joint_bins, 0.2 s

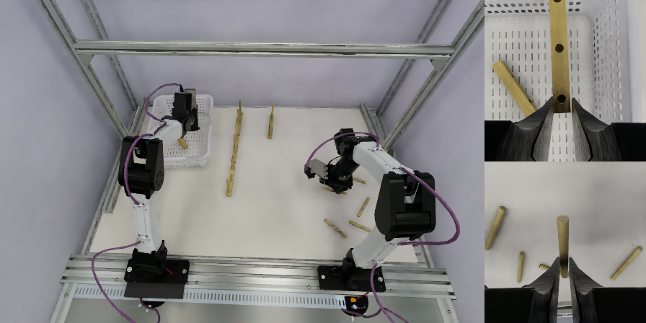R joints 4 96 66 -60 -9 -78, 282 -292 79, -1 16 -99, 99 -13 -3, 8. L joints -6 120 89 -7 -7 -5, 560 264 102, 78 4 -62, 4 -100 -2, 18. Camera -181 15 928, 56 3 -83, 4 -100 -1

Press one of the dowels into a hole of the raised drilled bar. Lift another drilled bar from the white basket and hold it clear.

124 126 133 124 115 130 0 128 125 140 114 129 129 0
